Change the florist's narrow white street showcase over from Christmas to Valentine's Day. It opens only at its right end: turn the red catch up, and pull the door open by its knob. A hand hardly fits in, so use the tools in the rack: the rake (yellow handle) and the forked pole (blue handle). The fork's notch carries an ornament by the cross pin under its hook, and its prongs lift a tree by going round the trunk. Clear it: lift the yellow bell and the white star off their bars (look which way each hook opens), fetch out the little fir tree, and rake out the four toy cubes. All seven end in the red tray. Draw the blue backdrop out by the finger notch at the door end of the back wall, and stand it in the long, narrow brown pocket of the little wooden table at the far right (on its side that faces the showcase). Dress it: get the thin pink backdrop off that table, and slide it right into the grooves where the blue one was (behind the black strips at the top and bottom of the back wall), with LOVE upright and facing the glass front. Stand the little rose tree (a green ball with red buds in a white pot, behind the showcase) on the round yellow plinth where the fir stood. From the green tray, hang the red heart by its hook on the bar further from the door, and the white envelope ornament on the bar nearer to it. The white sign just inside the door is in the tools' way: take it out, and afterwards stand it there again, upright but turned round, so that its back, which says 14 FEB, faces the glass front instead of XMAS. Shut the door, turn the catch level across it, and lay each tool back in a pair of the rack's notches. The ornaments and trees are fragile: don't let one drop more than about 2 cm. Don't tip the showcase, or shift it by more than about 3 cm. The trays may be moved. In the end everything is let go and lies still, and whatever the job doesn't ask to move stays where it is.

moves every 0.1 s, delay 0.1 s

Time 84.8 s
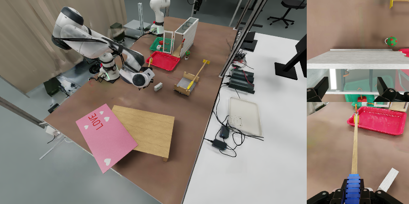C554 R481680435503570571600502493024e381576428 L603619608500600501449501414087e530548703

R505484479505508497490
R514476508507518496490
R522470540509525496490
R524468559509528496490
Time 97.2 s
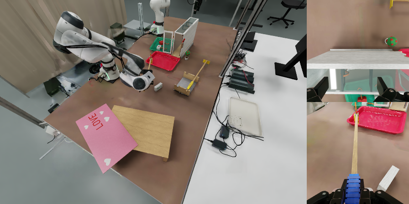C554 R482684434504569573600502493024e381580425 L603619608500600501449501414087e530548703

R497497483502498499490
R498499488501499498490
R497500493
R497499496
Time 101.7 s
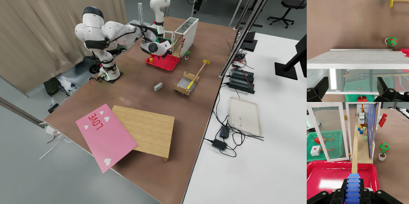C554 R531670522538557573589499454024e416578431 L603619608500600501449501414087e530548703

R505499497501506501490
R504499497501506501490
R504500497501505502490
R503500497500505502490
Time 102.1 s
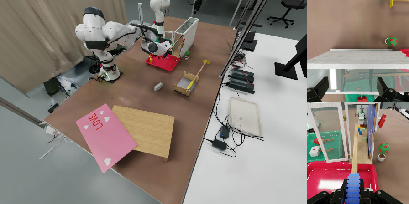C554 R532670522539557573588499453024e417579431 L603619608500600501449501414087e530548703

R502500498500504501490
hold
hold
R498500501
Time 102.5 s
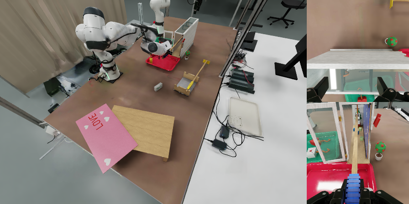C554 R533670522542557571586500450024e417579431 L603619608500600501449501414087e530548703

R498500501
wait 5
R503499504
R506499508
R508500511
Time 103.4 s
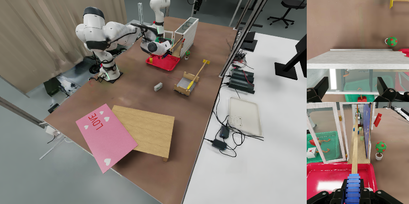C554 R533670522542557571586499450024e418579431 L603619608500600501449501414087e530548703

R510500513
R512500512
R513501510
R512502506
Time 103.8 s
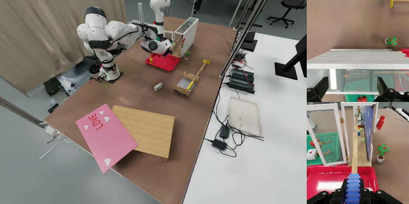C554 R534669527542557571587499450024e420579432 L603619608500600501449501414087e530548703

R511504504
R509504501
R508504499
R507504498
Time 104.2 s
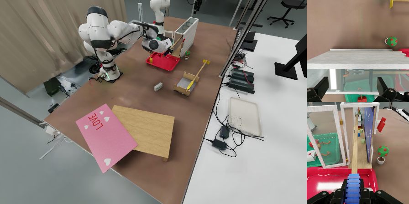C554 R535669529541557571587499450024e422579433 L603619608500600501449501414087e530548703

R506504498
R506504498
R506504498
R505503499
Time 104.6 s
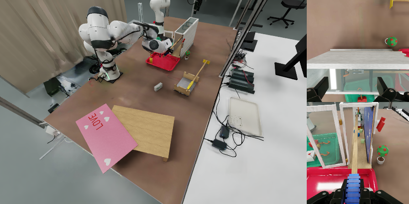C554 R536670528542557571586499450024e423579433 L603619608500600501449501414087e530548703

R504501499
R502500500
hold
hold
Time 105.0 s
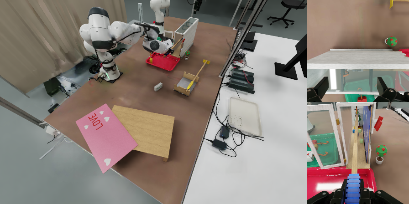C554 R537670528542557571586500449024e424580433 L603619608500600501449501414087e530548703

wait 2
R500501503
R501501506
R502502508
R503502508
R503501505
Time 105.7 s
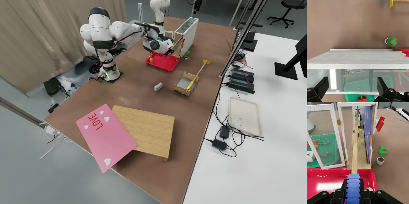C554 R537670530541557571587500450024e425580434 L603619608500600501449501414087e530548703

R503500502
R503500500
R503500499
R502500499
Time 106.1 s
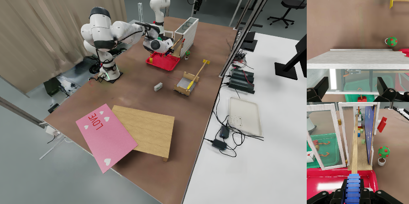C554 R538670531541557571587500451024e426580434 L603619608500600501449501414087e530548703

hold
hold
hold
hold
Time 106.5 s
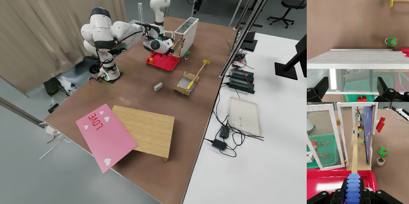C554 R538670531542557571586500450024e426580434 L603619608500600501449501414087e530548703

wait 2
R501500502
R503500505
R505500507
R507500509
R508500509
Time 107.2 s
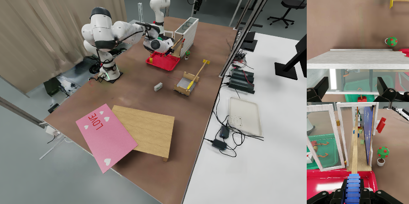C554 R539670532542557571586500450024e427580435 L603619608500600501449501414087e530548703

R508500509
R509500509
R509500510
R508500509
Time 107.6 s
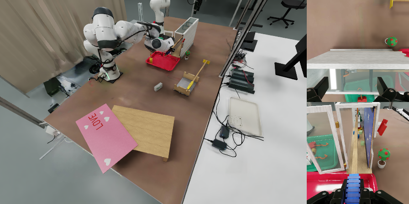C554 R540670535541557571587500450024e430581436 L603619608500600501449501414087e530548703

R507500508
R505500504
R504500501
R502499499
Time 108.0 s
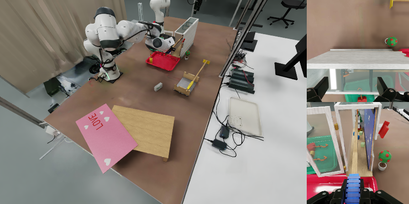C554 R542671538541557571587499450024e432581438 L603619608500600501449501414087e530548703

R502499498
R501499499
hold
hold
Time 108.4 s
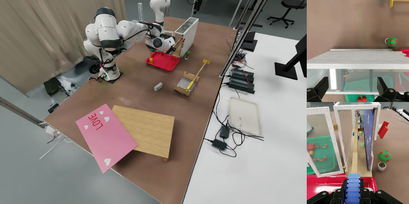C554 R543670538542557571586499450024e432581438 L603619608500600501449501414087e530548703

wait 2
R498492499500499501490
R497483498500498502490
R497476498500498502490
R495472497499498502490
R490476491497498501490
R485481487496499501490
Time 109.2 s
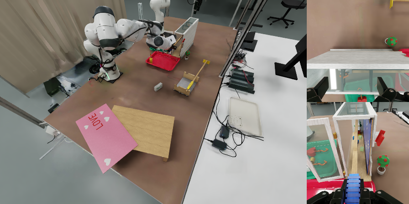C554 R544664538541555572587501450024e430579438 L603619608500600501449501414087e530548703

R480489482496498500490
R477495479496497500490
R477509480497498499490
R480520482497498498490
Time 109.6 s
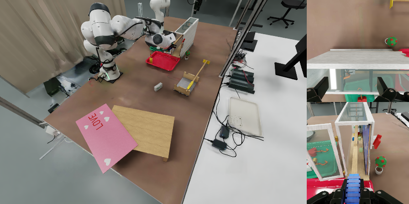C554 R542661533542556571586500449024e426577437 L603619608500600501449501414087e530548703

R482529487497498498490
R486534490498498497490
R481526483499496497490
R475517476501495498490
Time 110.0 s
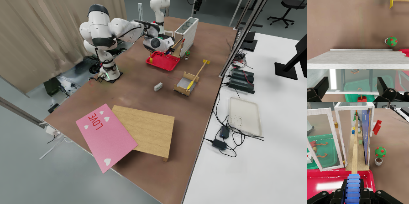C554 R538669528542558570586500449024e423578435 L603619608500600501449501414087e530548703

R468506465500495498490
R461499456499495498490
R454496447498495497490
R449494443498495497490
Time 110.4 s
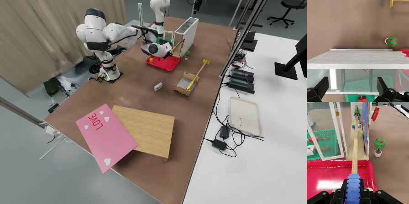C554 R533673518541558571586501449024e416580430 L603619608500600501449501414087e530548703

R446496440498495498490
R444498440498496498490
R445499440497496499490
R445499441497495499490
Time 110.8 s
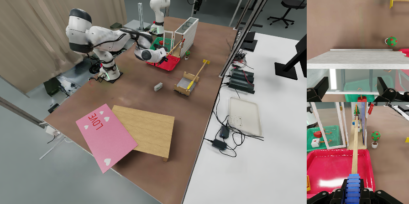C554 R520672495542557571586500449024e393579426 L603619608500600501449501414087e530548703

R446499441498495499490
R447500441498495499490
R447501441498495499490
R448500442498496499490
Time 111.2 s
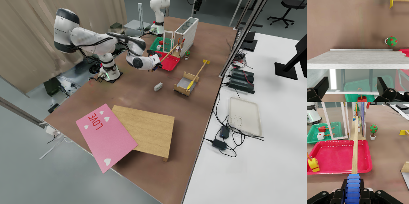C554 R507672475541557571586501449024e376579428 L603619608500600501449501414087e530548703

R451499442498496499490
R452499442499497499490
R458495446497491500490
R463492449495484501490
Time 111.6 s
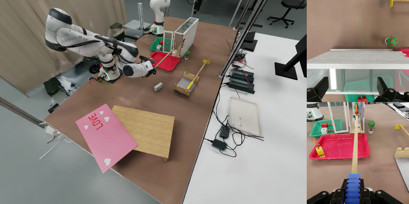C554 R495671455542557571586501449024e365579431 L603619608500600501449501414087e530548703

R477486464493476502490
R489483476491471503490
R499486487490469503490
R504490493489468504490
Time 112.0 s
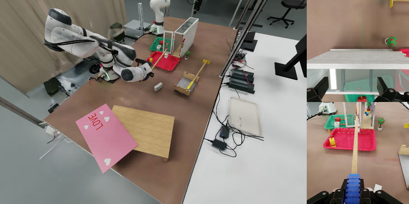C554 R490667446529560574594499465024e366579430 L603619608500600501449501414087e530548703

R501506495491474503490
R497519494493481503490
R491524493496488502490
R487523493498492501490
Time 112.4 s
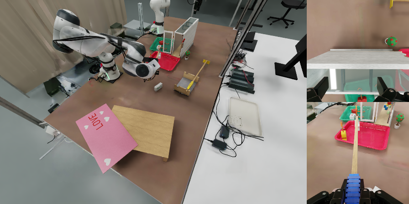C554 R494668446511567574599500485024e378579426 L603619608500600501449501414087e530548703

R486517493499494500490
R488512495499495500490
R490508497499495499490
R492505499499495499490
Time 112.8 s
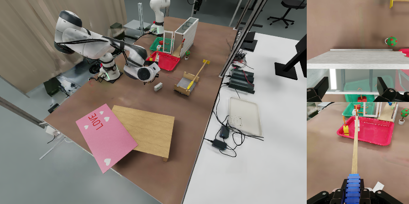C554 R493673444509567573599501488024e381580425 L603619608500600501449501414087e530548703

R493503499499496499490
R493503499500496499490
R493503499500496499490
R494502499500496500490
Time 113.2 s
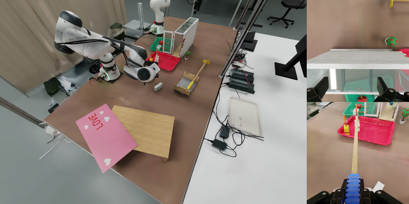C554 R492673444508568573599500489024e381580425 L603619608500600501449501414087e530548703

R495501500
R497500500
hold
hold
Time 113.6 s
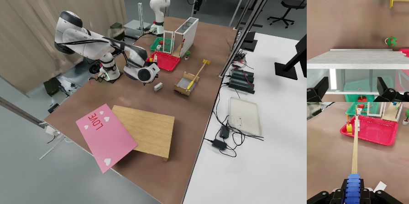C554 R491674444506567574600500491024e381580425 L603619608500600501449501414087e530548703

hold
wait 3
R500505500
R500511500
R500516500
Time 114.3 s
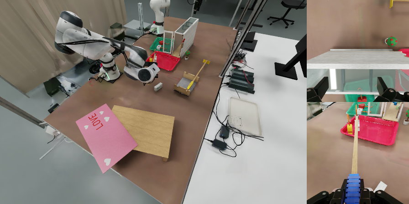C554 R491674444506567574600500492024e381580425 L603619608500600501449501414087e530548703

R502519501
R504519501
R506518501
R507515501500502498490
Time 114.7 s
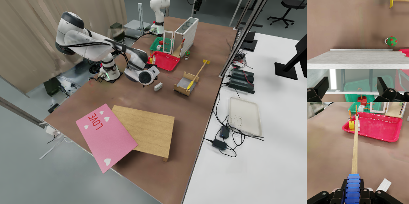C554 R490679444503568573600502493024e383581424 L603619608500600501449501414087e530548703

R508513502500502497490
R508509502500502497490
R507506502500502497490
R507505503500502497490
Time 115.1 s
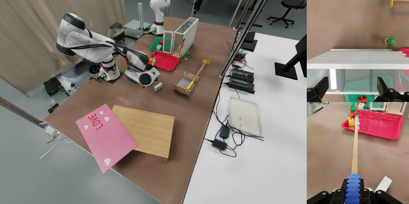C554 R490682444504568573600502493024e384582423 L603619608500600501449501414087e530548703

R507504503500502498490
R506504503
R506504503
R505503503
